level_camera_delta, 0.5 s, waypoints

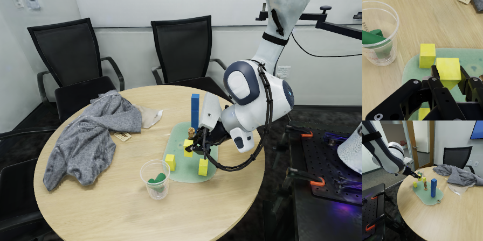R 13 528 506, -68 70 20, 20 -8 98, 29. Camera 651, -2 64 77, 100 3 0

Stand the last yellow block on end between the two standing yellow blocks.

R488503485496498500471
